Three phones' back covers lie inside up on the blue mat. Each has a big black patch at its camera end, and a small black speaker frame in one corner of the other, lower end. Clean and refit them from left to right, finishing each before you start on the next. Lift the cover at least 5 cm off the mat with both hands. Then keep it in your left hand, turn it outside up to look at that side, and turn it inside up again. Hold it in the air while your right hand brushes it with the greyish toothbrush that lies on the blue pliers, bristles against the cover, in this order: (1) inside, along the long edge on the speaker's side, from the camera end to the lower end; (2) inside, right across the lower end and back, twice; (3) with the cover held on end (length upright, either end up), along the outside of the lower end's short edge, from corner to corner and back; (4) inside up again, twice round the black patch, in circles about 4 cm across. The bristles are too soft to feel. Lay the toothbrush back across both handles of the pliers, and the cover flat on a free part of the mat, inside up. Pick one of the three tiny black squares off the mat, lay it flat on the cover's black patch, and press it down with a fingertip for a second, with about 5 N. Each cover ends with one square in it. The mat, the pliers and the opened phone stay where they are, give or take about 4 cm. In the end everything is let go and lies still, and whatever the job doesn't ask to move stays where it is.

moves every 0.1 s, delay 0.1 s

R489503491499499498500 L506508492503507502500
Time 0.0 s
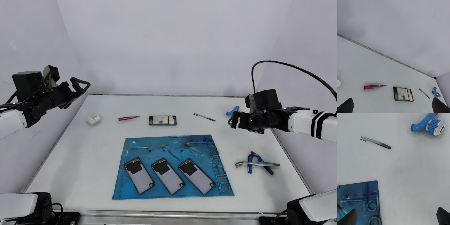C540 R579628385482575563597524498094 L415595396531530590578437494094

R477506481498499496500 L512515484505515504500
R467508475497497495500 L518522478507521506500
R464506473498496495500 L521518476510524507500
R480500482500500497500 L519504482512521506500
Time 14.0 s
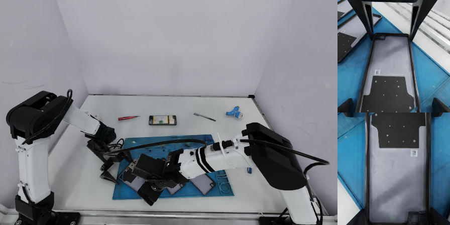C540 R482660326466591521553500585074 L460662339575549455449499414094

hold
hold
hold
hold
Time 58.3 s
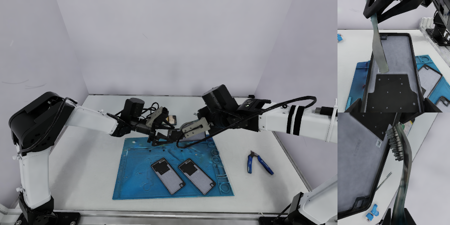C540 R534614374477567571455428553015 L508631366596528492493497400073

R503494498
R502492498
R502492499
R501491499
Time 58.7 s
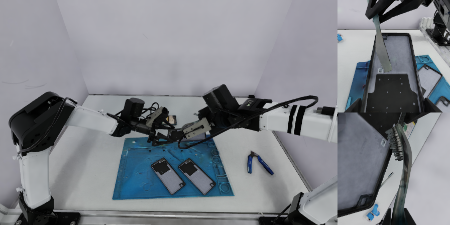C540 R535615373477568569454430554015 L508631366596528492493497400073

R500494500
R499498500
hold
R500502500
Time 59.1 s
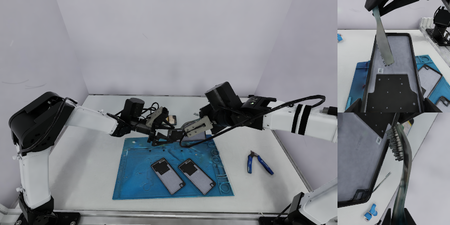C540 R535612373475567570454429553015 L508631366596528492493497400073

hold
R500502500
R500502500
R500502500
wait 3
R514500494497498498490
R527499488494496497490
R540497483492494496490
R532497483493495496490
R533503486494499498490
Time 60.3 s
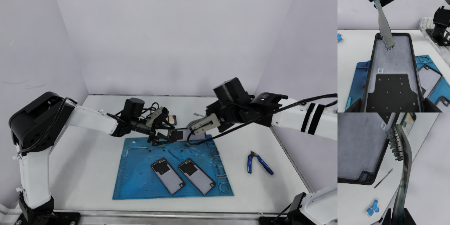C540 R542608372475569568453430554015 L508631366596528492493497400073

R534510490493503500490
R536512493493506501490
R539521490489508502490 L496503496500493501490
R534530484485507503490 L491507491499487502490
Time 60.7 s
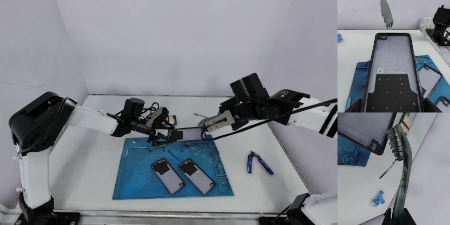C540 R553606372477570567457431558015 L508631366596528493493497400073

R527539480482506503490 L488509490498484502490
R527545478479507504490 L487510488498482502490
R526546477479508505490 L489509491498480501490
R525543477480508506490 L487511493498480502490
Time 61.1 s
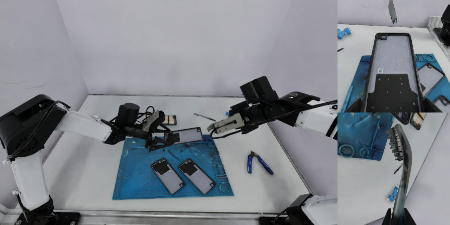C540 R562613369481578560463438569015 L504633363595530505507497400073

R526543476479508506490 L486511493498479502490
R525543475478508507490 L485510494498478501490
R524542475479507506490 L485511494498479501490
R524544473478508506490 L484512494498478501490
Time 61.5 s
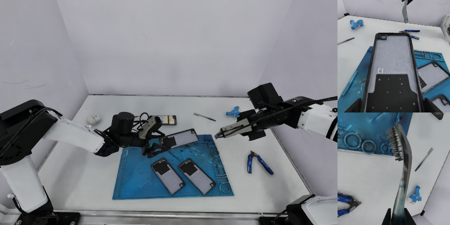C540 R572622365482585549473448581015 L500636360592533521524495403073

R523545472477507507490 L483511496498478501490
R522544472478507507490 L483511496499478502490
R522547471476506507490 L482510495499477502490
R521549469475505507490 L481511495499476502490
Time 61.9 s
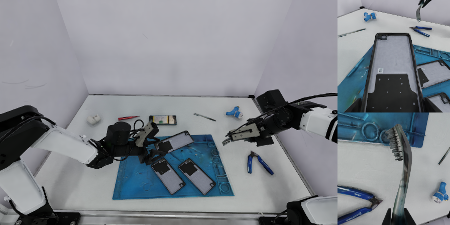C540 R581631361482591537484460590015 L496639356586536536540494409073

R518546469476504507490 L480512496498477501490
R519546468476504508490 L478514496498476501490
R520544468476503508490 L476514497498475502490
R518541469478503508490 L477513496498477502490
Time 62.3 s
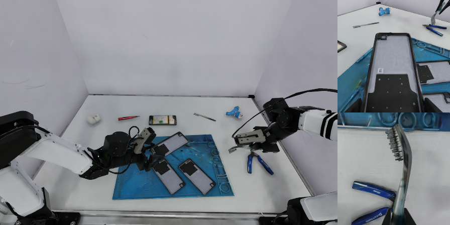C540 R589641357481595523494476597015 L492642353578538550556494417073

R519542468477504508490 L476512496498476502490
R518541466477505509490 L473514497498475502490
R516538467478505509490 L473518496498475503490
R507529470482503507490 L469522493497473505490
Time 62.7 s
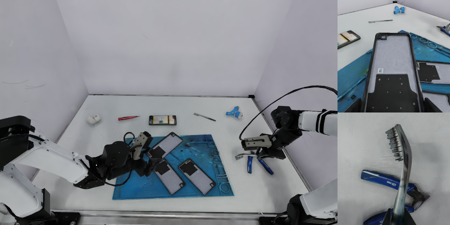C540 R598651354478597508503492600015 L489643350568539563570493429073

R497517475488499506490 L465524492497470506490
R490509478491498506490 L463526490496467507490
R490508479492498506490 L461527491496466507490
R490508479492498506490 L458527492497464507490
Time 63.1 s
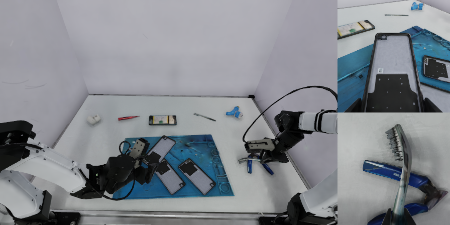C540 R601655352477597503506498600015 L484646346552542574583493445074

R490508480492498505490 L458524493498463507490
R491507482493499505490 L456526491499463509490
R494505487494499503490 L452528490499464511490
R496502493497500502490 L448528490500465512490
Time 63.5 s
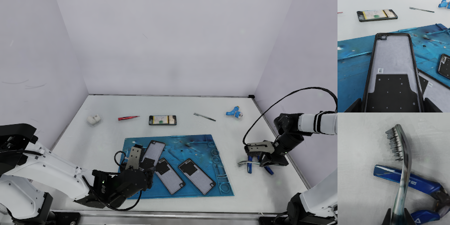C540 R600656348473596499505503600015 L480650342530547583595490471074

R498500497 L447525491501467513490
L450520493503472513490
R501502504502500499490 L455517496505480512490
R502503508504500499490 L460514499506487510490
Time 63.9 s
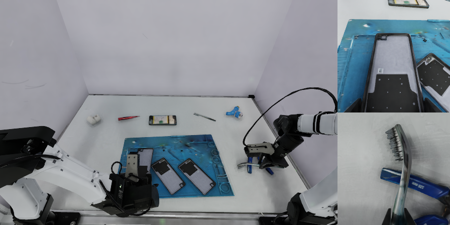C540 R599657347472596496505505600015 L473657338506554584600492498074

R503504511505500499490 L466512502507492509490
R503504513506500498490 L473510503507495509490
R503504513506500498490 L475509503507497510490
R502505508504500499490 L477509503507499512490
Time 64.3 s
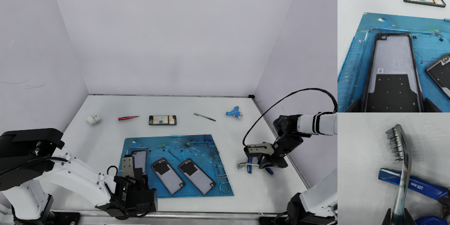C540 R599658348472596498505504600015 L469659338499554584599490507074

R502506504502500499490 L479511503506501512490
R501507501500500499490 L480512503505502513490
R501505502 L481511502505501513490
R501503503 L482510502504501513490
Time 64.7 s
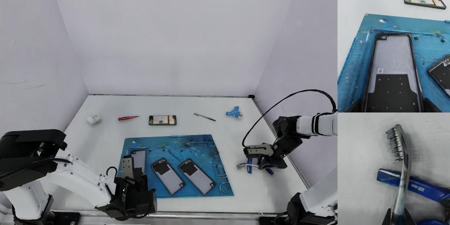C540 R599659347472596497505504600015 L469660338499552585599490507073

R502501505 L482510501503501513490
R502501505 L482509501503500512490
R502501505 L482509501503500512490
R502501505 L482509501503500512490
